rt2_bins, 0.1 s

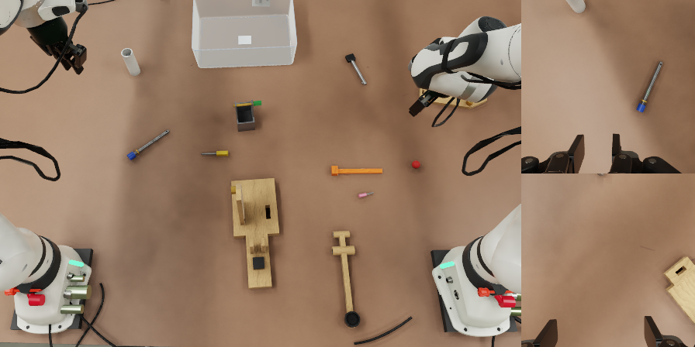R 472 -469 94, 12 11 -99, 66 -75 -1, 82. L 426 446 332, 0 -1 -100, -42 -91 0, 30. Camera -239 -15 1154, 42 1 -91, 0 -100 -1

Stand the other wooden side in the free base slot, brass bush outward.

0 134 120 127 131 125 138 18 128 128 128 128 128 128 170
